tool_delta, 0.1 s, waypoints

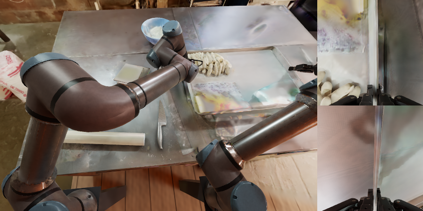R 850 654 602, -37 70 61, -91 -40 -9, 7. L 180 657 554, 38 92 4, -92 38 -10, 8. Camera 756, 3 89 45, 100 -3 0

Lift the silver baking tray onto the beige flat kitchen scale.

R496504497500500499493 L499500492501500498492
